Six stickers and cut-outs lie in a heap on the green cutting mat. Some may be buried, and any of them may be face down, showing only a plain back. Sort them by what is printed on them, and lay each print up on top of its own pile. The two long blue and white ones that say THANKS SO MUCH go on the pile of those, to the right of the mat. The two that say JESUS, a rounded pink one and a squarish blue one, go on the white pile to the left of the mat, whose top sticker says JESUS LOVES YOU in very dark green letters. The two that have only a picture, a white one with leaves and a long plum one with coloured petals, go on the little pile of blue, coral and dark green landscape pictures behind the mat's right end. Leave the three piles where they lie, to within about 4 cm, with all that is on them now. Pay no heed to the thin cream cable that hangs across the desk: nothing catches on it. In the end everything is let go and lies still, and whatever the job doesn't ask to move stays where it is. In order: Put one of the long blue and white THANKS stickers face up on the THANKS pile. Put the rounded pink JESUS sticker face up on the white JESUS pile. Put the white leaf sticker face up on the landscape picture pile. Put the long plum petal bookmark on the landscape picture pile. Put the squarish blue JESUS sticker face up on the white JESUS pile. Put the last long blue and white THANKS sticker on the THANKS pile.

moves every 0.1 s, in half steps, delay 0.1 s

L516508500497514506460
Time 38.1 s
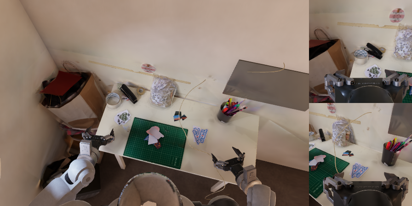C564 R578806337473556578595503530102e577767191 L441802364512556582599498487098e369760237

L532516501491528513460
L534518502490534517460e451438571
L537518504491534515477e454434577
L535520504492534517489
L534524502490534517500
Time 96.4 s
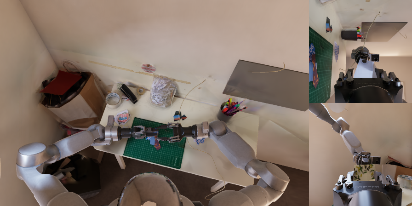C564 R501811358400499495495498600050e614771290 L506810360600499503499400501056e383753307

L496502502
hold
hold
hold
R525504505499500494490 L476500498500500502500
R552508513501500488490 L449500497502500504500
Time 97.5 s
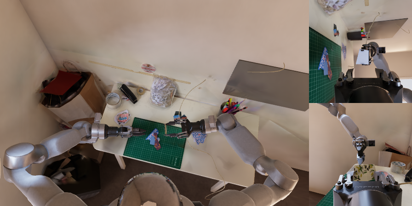C564 R513817363403523496495500600050e619763292 L489811358599512499511401489056e375743303

R528514539504500461490e508474519 L443498492525510526500
R526514540504498461490e500480522 L451498489525512526500
R522512540502500462490 L456498486525512526500
R520510542504500461490 L457496488525512526500e478444484
R518514536504498461490 L456498486523512526500e482444486
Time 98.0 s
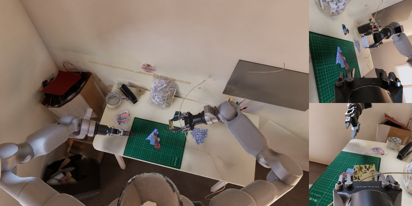C564 R521824374420560497496500600050e619756299 L473812355592539495534413463056e368730297

R518516536502498462490 L456498486523514526500
R518514536502498462490 L456500486523512526500
R518516536502500462490 L458500486525512526500
R518516536502500460490 L460498484525514524500
R518518536502498460490 L460498486523514524500
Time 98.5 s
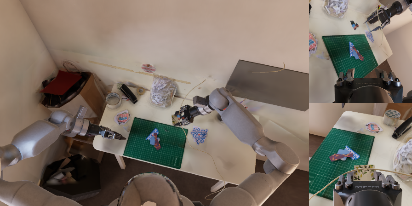C564 R527829382446584497496501600050e614752309 L461813353579561496547434442056e363720290

R518518536502498462490e463486552 L459498488523512526500e485466467
R522522536502500462490 L458498486525512526500e484466463
R520526534502500462490 L462498486523512524500
R520528534502498460490 L466498485520512522500
R517530528500498464490 L483496490511506513500
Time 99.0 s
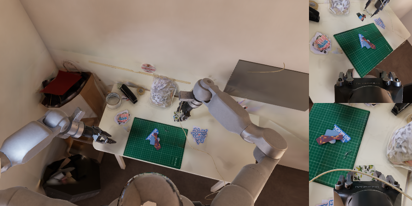C564 R533836390475597498496501600050e606748320 L450814351565576502553457427056e360715283

R512528523501500472490 L499496494
R514526519502500478490 L504500496
R511518513500500484490e473478527 Le503486508
R507514507501500488490e480478522 Le503482510
R507512509501500490490
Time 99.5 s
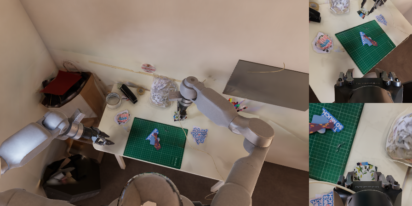C564 R535842393494600498496501600050e597745328 L450813350564577503553458426056e359713281

R505514506501500492490
R505512506501500494490
R505512506501500494490
R504512504501500494490 Le505480512
R502512502e489486511 Le505478512
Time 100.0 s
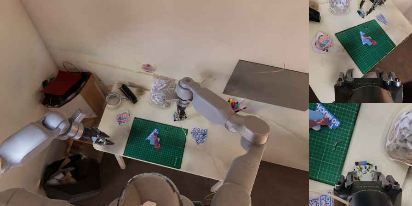C564 R535844393498600499497501600050e594745330 L450814350564577503553458426056e360712281

R502506502e493486509
R507500507
R505500506
R504498504
R504498504
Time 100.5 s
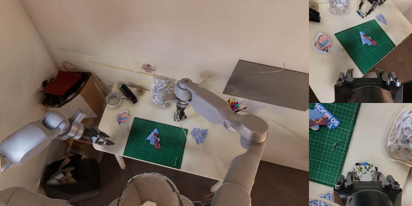C564 R535845393498600499497501600050e594743331 L450814350564577503553458426056e360710282

R504498504
R504500502
hold
hold
R502500502500500498514
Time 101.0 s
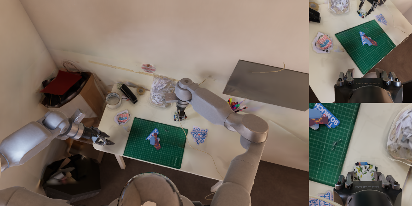C564 R535845394499600499496501600051e594743331 L450814350564577503553458426056e360710283

R502500502500500498513
R498500500500500500510
hold
hold
hold
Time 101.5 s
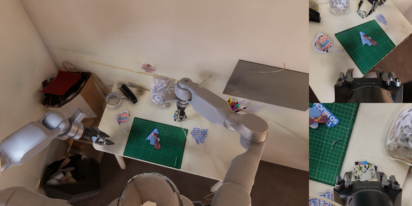C564 R536845394499600499496501600062e593739332 L450814350564577503553458426056e360710283

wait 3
R498476496498512500500
R495452494498524500500
R487448489500532502500
R497460490506538495500e419248557
R503476470503546490481e400274543
R517478468501558488481e398304527
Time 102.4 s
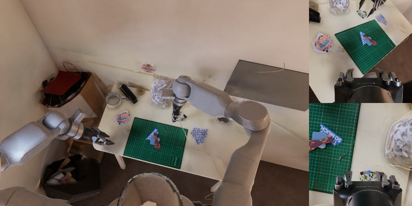C564 R524838388491600496517506598052e586716338 L450814350564577503553458426056e360710283

R525482469503566488486e405338514
R519488466501566488500e418376504
R510496461501562490500e436412501
R497502456499556492500e456446499
R487506453498546496500
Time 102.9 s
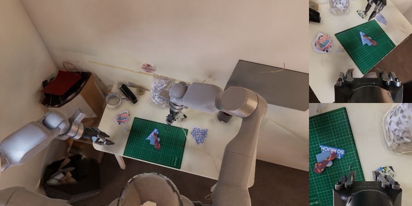C564 R523836380493600498558505581043e574696340 L450814350564577503553458426056e360710283

R477506456498536498500
R472506459498536500500e486488499
R466506459498536502500e480488500
R474506460500536500500
R474506460500538500500
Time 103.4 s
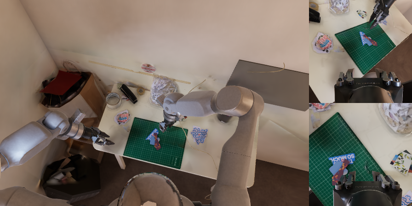C564 R516838370493600499583507556043e571694341 L450814350564577503553458426056e360710283

R468506459498536502500
R466506461498536502500e528532501
R481504476500520502500e542540500
R479508468498518504500
R479508474498524502500
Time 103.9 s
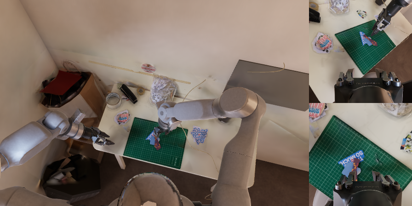C564 R510839363491600502595508532043e575699341 L450814350564577503553458426056e360710283

R479508468496522502500e532550501
R488506481498512500500e544558497
R486508481498512502500
R484506486500512502500
R490506481498512502500e528544495
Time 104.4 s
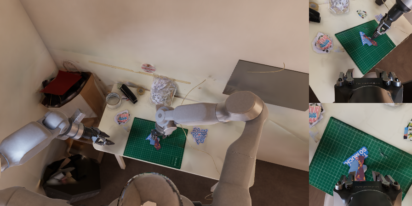C564 R506840358491600502598509517043e581707340 L450814350564577503553458426056e360710283

R492506483498510500500e535556492
R490506483498512502500
R486504485498510502500
R493504487498508500500e523546492
R497506492e521544492
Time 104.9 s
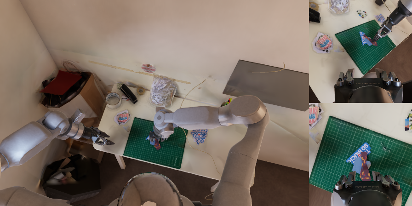C564 R504840356491600502599509509043e585714339 L450814350564577503553458426056e360710283

R495506492
hold
hold
R502504498
hold
hold
